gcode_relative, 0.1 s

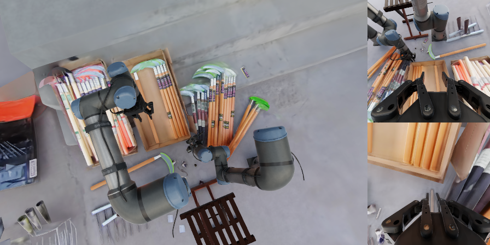R 276 61 38, 34 12 -93, 33 -94 0, 21. L 438 291 433, -46 -7 -88, 1 100 -9, 51. Camera 193 140 1295, 20 -4 -98, -24 -97 -1

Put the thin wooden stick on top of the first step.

T1 G91 G1 X0.0 Y0.1 Z-0.7 A0.0 B0.0 C0.0 S21.0
T2 G91 G1 X0.0 Y0.0 Z0.0 A0.0 B0.0 C0.0 S49.8
